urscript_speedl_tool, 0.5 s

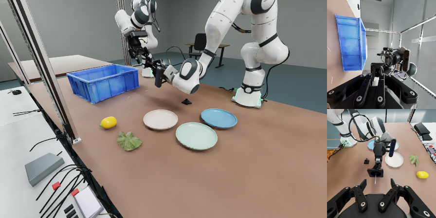R -130 193 978, 45 81 -38, -65 0 -76, 83. L -84 203 946, -71 -22 66, 15 -97 -16, 18. Camera 479, 0 49 87, 100 0 0

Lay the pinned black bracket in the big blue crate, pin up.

speedl(in_tool([0.038, 0.014, -0.014, -0.02, 0.62, 0.00]), a=5) # right
rq_move(19) # right
speedl(in_tool([0.014, 0.032, -0.001, -0.24, 0.00, 0.00]), a=5) # left
rq_move(255) # left
